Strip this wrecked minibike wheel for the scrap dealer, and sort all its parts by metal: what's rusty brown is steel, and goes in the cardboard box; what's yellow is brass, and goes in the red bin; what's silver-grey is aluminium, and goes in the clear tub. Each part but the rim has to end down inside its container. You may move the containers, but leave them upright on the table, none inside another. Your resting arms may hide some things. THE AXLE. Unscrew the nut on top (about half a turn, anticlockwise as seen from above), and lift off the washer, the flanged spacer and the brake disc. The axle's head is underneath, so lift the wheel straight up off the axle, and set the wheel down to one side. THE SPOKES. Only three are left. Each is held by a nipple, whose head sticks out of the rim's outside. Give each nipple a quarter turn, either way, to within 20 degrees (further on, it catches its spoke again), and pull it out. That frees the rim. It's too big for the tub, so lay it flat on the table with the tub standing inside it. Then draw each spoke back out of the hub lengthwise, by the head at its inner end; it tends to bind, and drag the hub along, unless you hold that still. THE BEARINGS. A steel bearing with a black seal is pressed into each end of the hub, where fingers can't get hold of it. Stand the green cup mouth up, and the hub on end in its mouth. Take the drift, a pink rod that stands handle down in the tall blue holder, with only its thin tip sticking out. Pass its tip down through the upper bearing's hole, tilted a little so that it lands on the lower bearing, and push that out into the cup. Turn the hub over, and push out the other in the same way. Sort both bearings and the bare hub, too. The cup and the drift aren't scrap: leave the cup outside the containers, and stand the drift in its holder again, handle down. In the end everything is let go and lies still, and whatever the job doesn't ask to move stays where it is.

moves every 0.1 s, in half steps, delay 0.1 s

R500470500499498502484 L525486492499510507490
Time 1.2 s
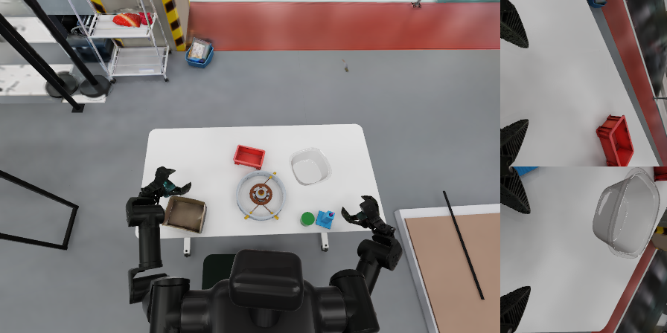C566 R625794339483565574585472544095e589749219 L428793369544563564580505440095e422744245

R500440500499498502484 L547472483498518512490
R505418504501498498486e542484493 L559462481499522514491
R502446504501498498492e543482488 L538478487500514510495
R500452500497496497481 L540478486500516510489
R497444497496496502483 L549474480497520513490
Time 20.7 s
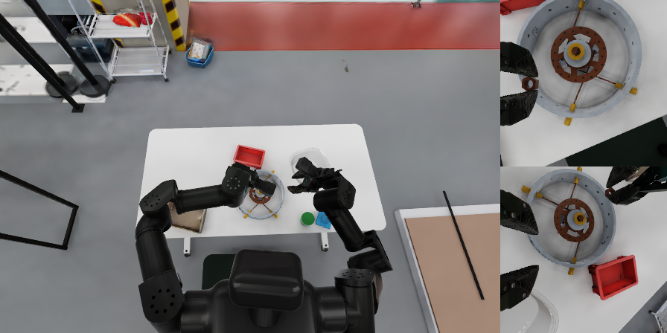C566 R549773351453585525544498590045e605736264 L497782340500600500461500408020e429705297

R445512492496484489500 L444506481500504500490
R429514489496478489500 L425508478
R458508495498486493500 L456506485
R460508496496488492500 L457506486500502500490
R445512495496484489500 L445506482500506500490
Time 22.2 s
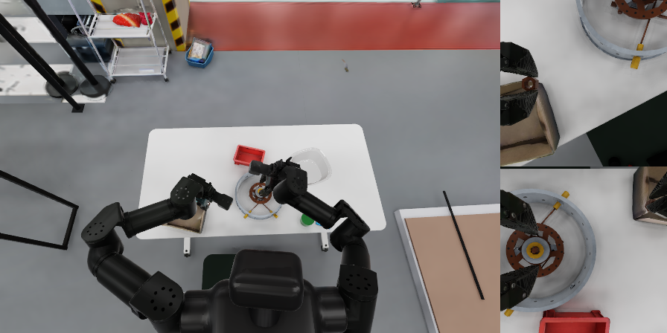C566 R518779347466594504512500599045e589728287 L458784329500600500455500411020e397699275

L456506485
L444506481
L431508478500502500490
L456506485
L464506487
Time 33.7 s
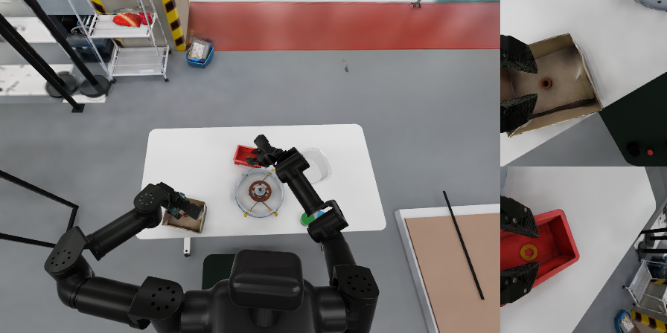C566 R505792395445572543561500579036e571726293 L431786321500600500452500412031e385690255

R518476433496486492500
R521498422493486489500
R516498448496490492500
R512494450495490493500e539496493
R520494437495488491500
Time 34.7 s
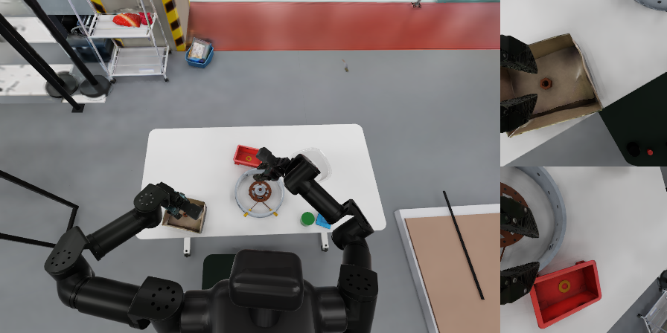C566 R513784367450582526544499590036e592726287 L431786321500600500452500412031e385690255

R515492453497490495500
R513492462498494496500
R514496460497494495500
R510498459497492495500
R511498468497494495500
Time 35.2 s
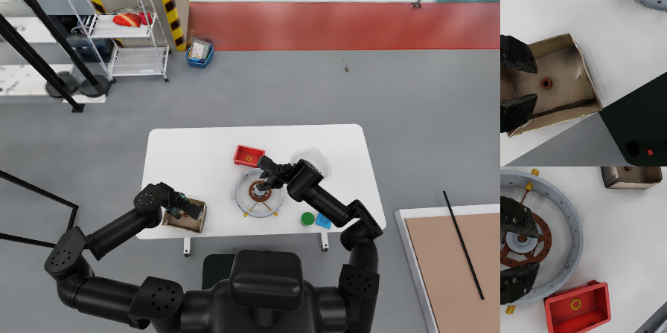C566 R516782355453586520537499593036e598725286 L431786321500600500452500412031e385690255

R509496476498496496500
R507496482498496496500
R507498482
R507498485
R507500485498498499500
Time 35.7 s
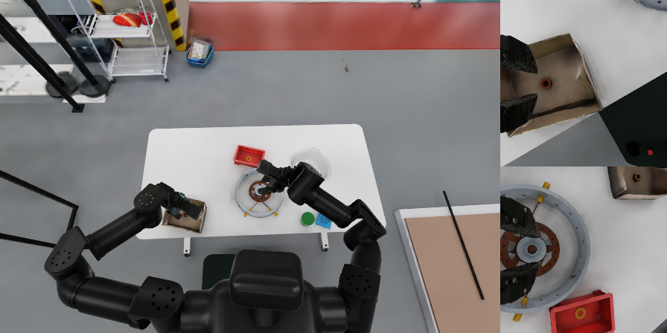C566 R518781350454587517534499594036e600723285 L431786321500600500452500412031e385690255

R507500482497496497500
R506500487
R504498495
R504500498
hold
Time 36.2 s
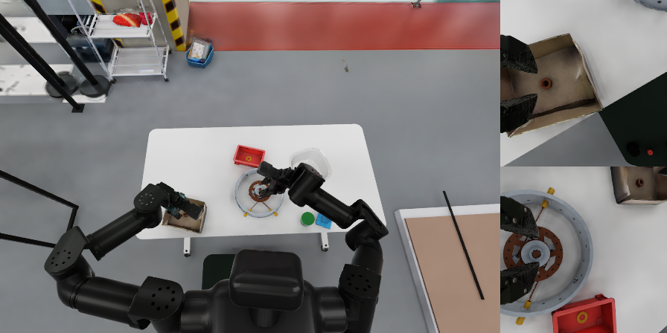C566 R519781347455588515532500595036e601723285 L431786321500600500452500412031e385690255

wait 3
R499518504
R498532509
R500538510
R498530506
R497524503
R497522500
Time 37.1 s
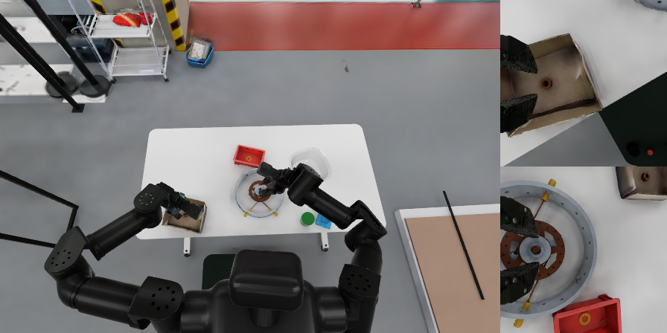C566 R519787349455588515532500595036e601724284 L431786321500600500452500412031e385690255

R498522499
R498520499
R498518499
R498518499
R498516499
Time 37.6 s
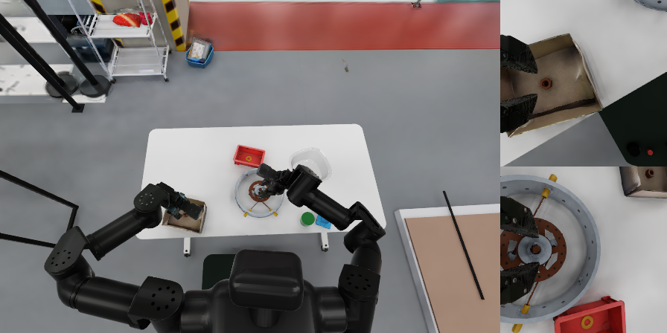C566 R518791349455588515532500595036e600725284 L431786321500600500452500412031e385690255

R498510499500500500464
R498504499500500500464
R498502499500500500473
R498504499500500500478
R498504499500500500478
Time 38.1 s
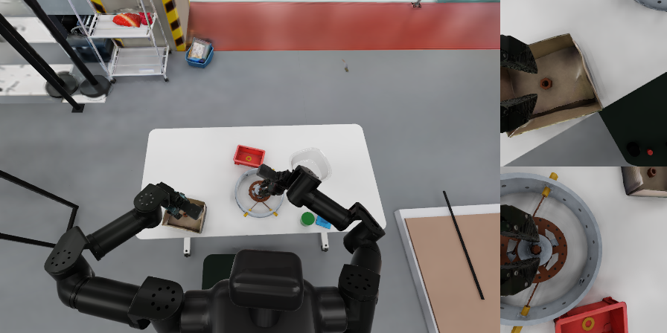C566 R518791349455588515532500595024e600725284 L431786321500600500452500412031e385691256

R498502499500500500478
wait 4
R500482500 L529500505503496500500
R500462500 L561500510506492499500
R497446503 L578502508504494498500
R515450517502502501490 L576502507504494498500
R531460525 L575502509504494498500
R542464528503504500490 L575504506504494498500
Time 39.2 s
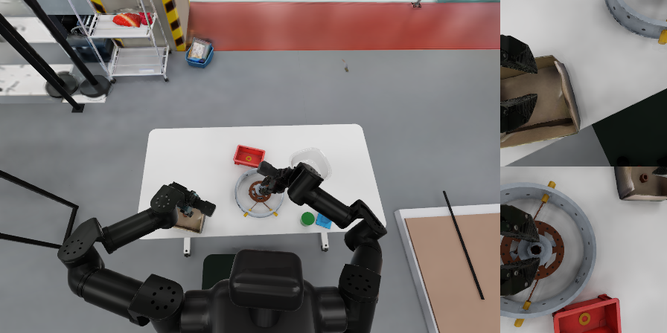C566 R520784350455588514532501595024e601723285 L445786325501600505459505409031e389695263

R551476536503504500490 L573504508504494498500
R560486540502504501490 L576504507504494498500
R569494545502508501490 L575502509504494498500
R567494544502508501490 L576504507504494498496e546542539
R566494543 L575504509505492497500e550542537
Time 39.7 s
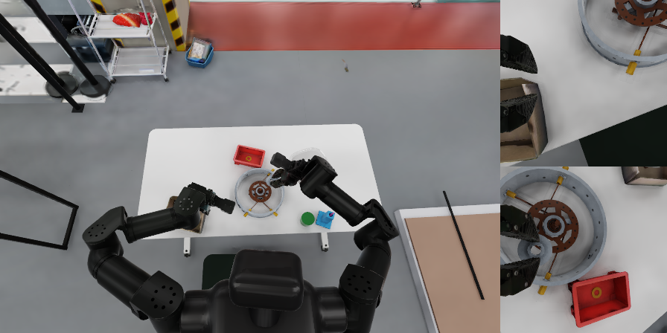C566 R534781359455588517536500593024e608718284 L465786328501599510466510406031e400703276

R569494542500506500490 L576506507504492495500
R570492543503508500490 L571502511504492498500
R567492544503506500490 L572502509506492499500
R569492545502506501490 L574502513507492498500
R569494545502506501490 L572502512504492498500
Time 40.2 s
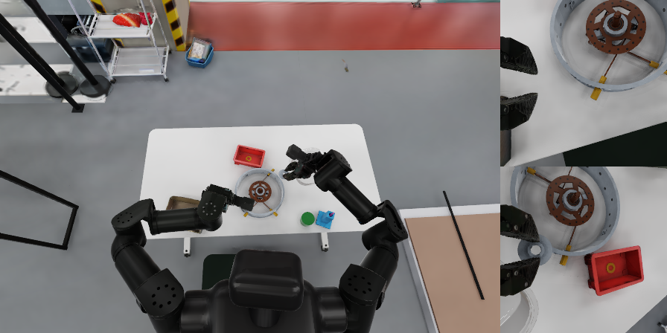C566 R550781368455587519540501592024e613714283 L483786331503599515474515405028e414710286

R570494543503506500490 L571502513504492498500
R569492545501506498490 L573500515506492499500
R567492544500506500490 L571500513506492499495
R567492544502508501490 L572500512507492498495e575526519
R561492539502506501490e495496506 L567500513506494499500e568526511
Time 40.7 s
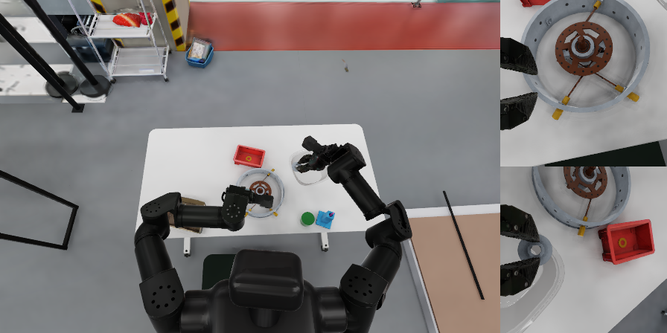C566 R566781378456587521544501590024e614711285 L501785335503598520482521404025e430714294

R540492527 L544506502501496498500
R528492523502504501490 L535504505501496498500
R527494521 L531504507503494500500
R531490525 L533502506
R525490520 L526502506503496500500
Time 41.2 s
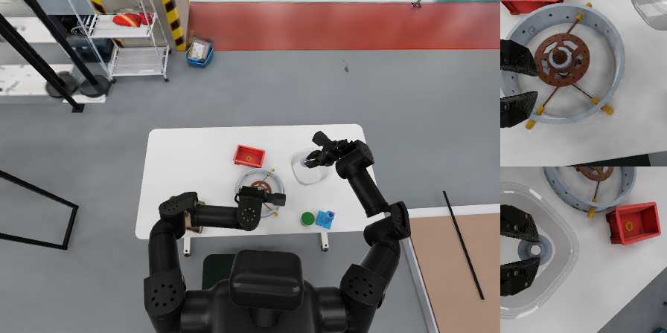C566 R575781383456587523546501589024e613710286 L510786336503598522486522403024e441718295

R519492515502502501490 L522500508e524514496
R514492514 L518500507e521516493
R513492513 L516506500500498500500
R513490513 L514504501
R513492513501502498490 L514502501501498498500
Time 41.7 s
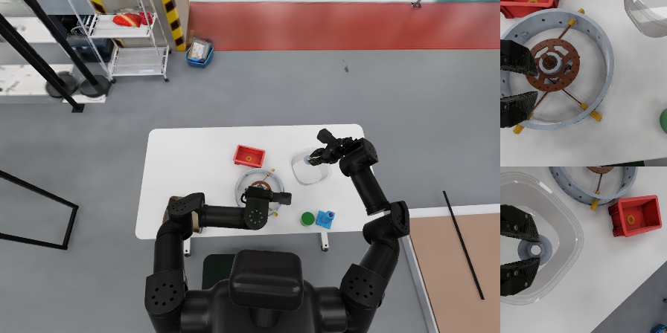C566 R579781386456587523547501588024e612709288 L515786337503597523488523404024e447720295

R511492512 L512502502
R505492509 L507502501
R503494505
R499492504
R497492503
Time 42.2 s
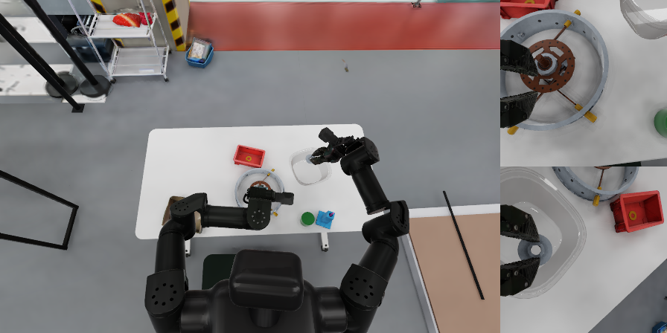C566 R581781387457587524548500588024e611709288 L517786337503597524488524404024e449720295

R497492503
R499492504
R500494503
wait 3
R500524503 L500522500500504500500
R500548503 L497544500500508500500
R498564499 L492548494499506502500
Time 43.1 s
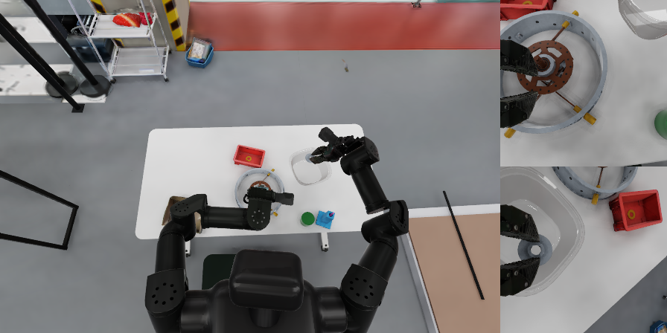C566 R581782388456587525548499588024e610709289 L518788338504597525486525404024e449722294

R498566496 L494538495
R500542497 L500520497e502524481
R501536496 L500518497e502524478
R501536498 L501520496
R498538496 L499520494
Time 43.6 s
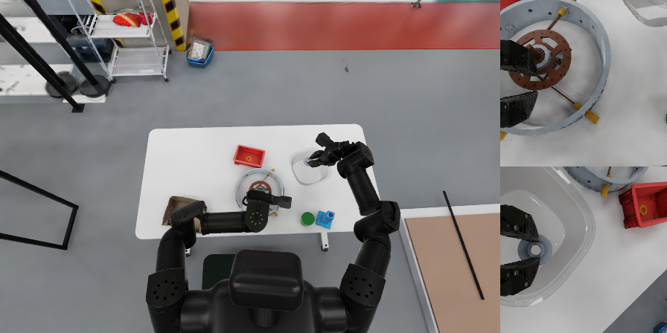C566 R581793388456587525548499588024e606712290 L517796338504597525485525404024e448728289

R499526494 L500510497
R500520497 L501504498
R501520498 Le502512488
R500522497 Le502512488
R500518497 L499504494
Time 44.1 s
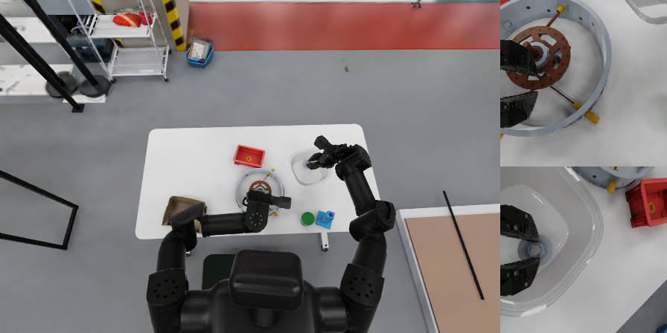C566 R581799388456587524548500588024e602714291 L517797338504597525485525404024e448730287

R500518497
R500520497
R500518497
R501510498 L498500499500500500477
L500500500500500500477
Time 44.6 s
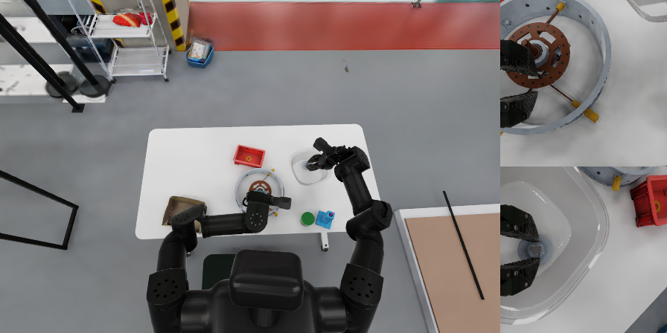C566 R581802388456587524548500588024e600714292 L517797337504597524485525404020e448730287

L500502497498500499484
L498502499500500500486
L498502499499500502486
L500502500499500502486
R500500500500500500514
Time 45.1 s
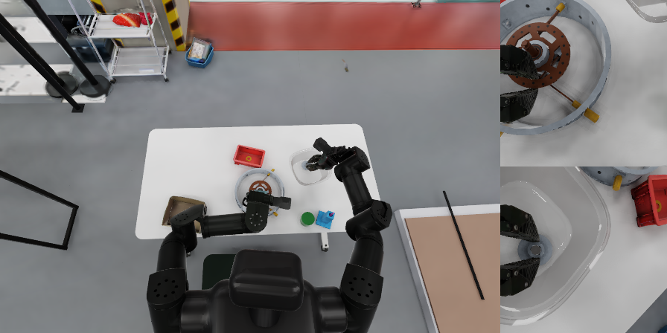C566 R581802388456587524548500588024e600714292 L517797337504597524485524404015e448731287

R500500500500500500511 Le499506494
R500500500500500500509 Le499506494
hold
hold
hold
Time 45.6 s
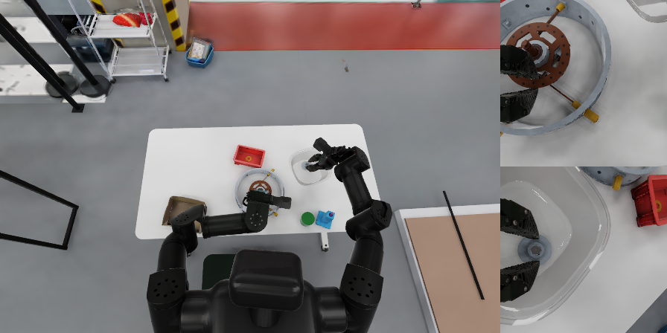C566 R581802388456587524548500588033e601714292 L517797338504597524485524404015e448731287

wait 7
R500464500 L498470499
R500428500 L498438499
R500408503 L492416507504504498490
R502408501 L483416509504508498490
R482432493503496500500 L455450502498514499490
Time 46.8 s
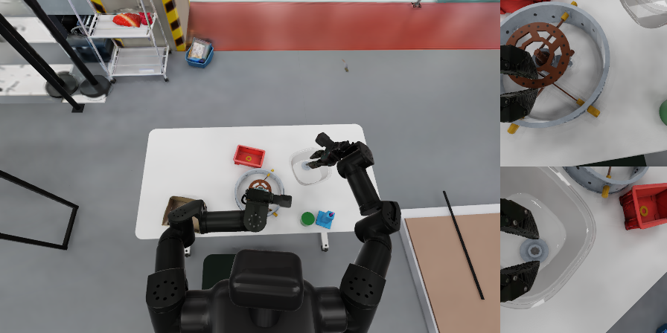C566 R581787387457587523548500588033e607711290 L514785335504598521483522404015e443726290

R468458482501492498500 L437476498498518499490
R457476473498490496500 L425492491496516499490
R472488477497494497500 L449494493497512497490
R464496474498492496508 L450494496497512497490e433476485
R457504468499488494508 L441494491497518497490e422468479
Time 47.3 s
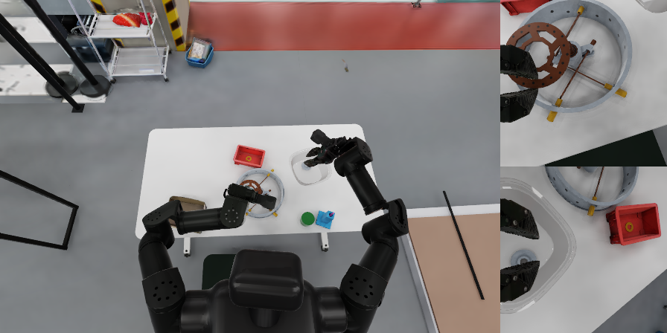C566 R572780383458588521543499590034e611710288 L500784332508599515469517406015e426722286

R442508461499484494506e496518492 L424488496497520500490
R464508471498490496500e495516493 L449490500498512499490
R457506471497492497505 L450492498498510499490
R452504467497490495505 L442494489497516497490
R437506460497484495500 L427494492496518499490
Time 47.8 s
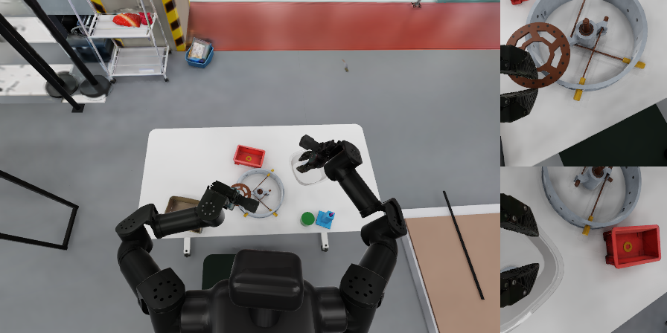C566 R562781376460590516534498594041e611712287 L487783330510599510457514411015e411716280

R457506473498490496500 L448494497497512500490
R459502475501490496505 L449492500498512499490
R453502470499488494505 L439494492497516497490
R439504461497486495500 L420494495497516500490
R459502475498490496500 L447496499499512502490
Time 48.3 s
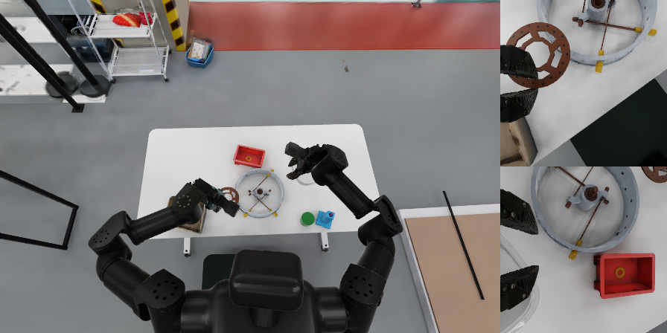C566 R550782369462592511524498597047e608713288 L471783326512599504444510417015e399709271

R458500476500490497505 L447496499497510500490
R453502470499488494505 L438494494496516499490
R438504463498484493500 L420494497497516500490
R459502475498490496500 L446492503500512500490
R459500475500490497505e481512505 L446494500497512500490
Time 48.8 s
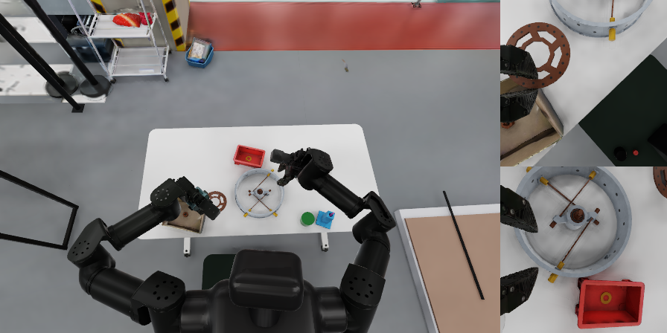C566 R538783361466594506514499599052e604714290 L456783323513599497434506425015e391702263

R453502470499490494505e475512506 L438494497496516499490
R436506459497486495500 L422494499497516500490
R457504471498490496500 L448492502500512500490
R460500476500490497505 L446494500499512502490
R453502470499488494505 L440494495497516500490
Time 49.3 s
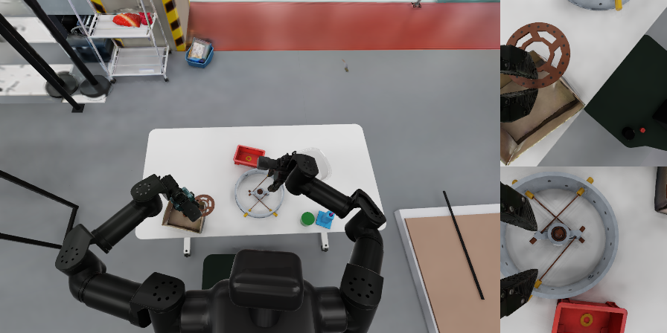C566 R527784355469595502505499600056e598716293 L443783320513599491424503435015e388697259

R442502464498486493500 L424496496496516502490
R457500473498490496500 L446496497497512500490
R483500489 L456496498497508500490
L461496497497510500490
L462496500499510502490
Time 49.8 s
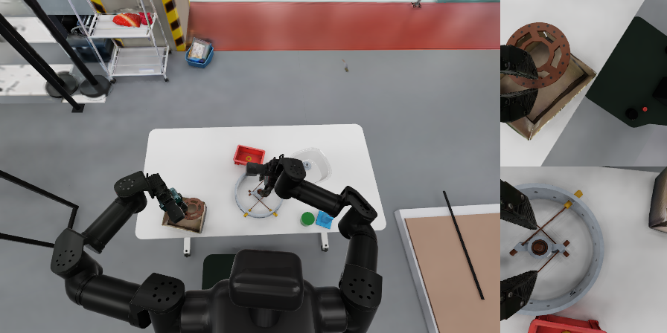C566 R518784349472596499498500600060e593716295 L428783318511598484417501445015e387695257

L469496501500508500490
L476496501500506500490
L478496502
L482496503500504500490
L483496502500506500490
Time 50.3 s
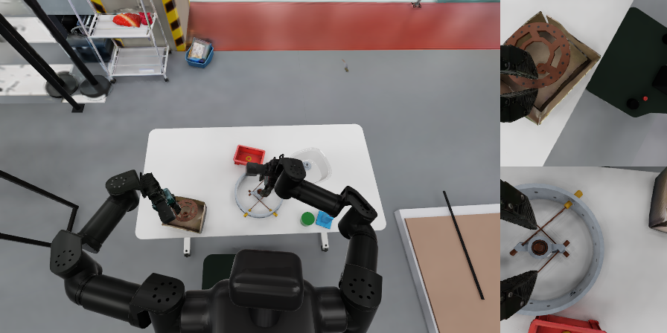C566 R518784349472596499498500600060e593716295 L423783317511598483414501448015e386694258

L486496502
L486496502499504502490
L489496504e503508503
L497496507
L502498504
